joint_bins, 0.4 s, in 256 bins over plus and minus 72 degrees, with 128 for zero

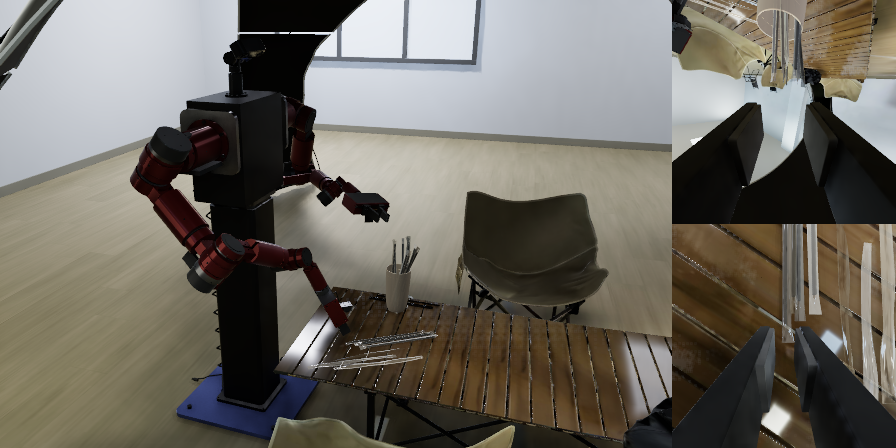R joints 143 -77 -13 75 35 -45 -129, 424 -170 56, 35 26 -90, 60 -80 0, 14. L joints -71 -66 134 -119 33 14 133, 425 218 286, 75 -63 -21, 61 78 -16, 31. Camera 952 -1674 976, -32 88 -34, 94 34 0

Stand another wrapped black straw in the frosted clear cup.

129 125 127 122 131 131 126 48 128 128 128 128 128 128 128 96
